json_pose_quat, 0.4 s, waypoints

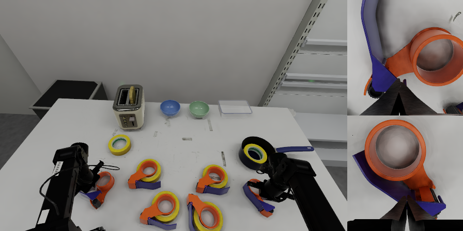R 186 -336 74, -2 1 -100, -28 -96 0, 0. L 188 371 86, -2 -1 -100, 91 -42 -1, 0. Camera -65 38 802, 70 2 -72, 4 -100 2
{"right": {"position": [0.186, -0.336, 0.074], "rotation": [0.001, -0.990, 0.143, 0.012], "gripper": 0.000}, "left": {"position": [0.188, 0.371, 0.086], "rotation": [0.001, -0.842, -0.539, 0.012], "gripper": 0.000}}

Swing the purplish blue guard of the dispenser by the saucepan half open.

{"right": {"position": [0.190, -0.317, 0.058], "rotation": [0.003, -0.990, 0.141, 0.003]}, "left": {"position": [0.170, 0.418, 0.077], "rotation": [-0.001, -0.847, -0.532, 0.007]}}
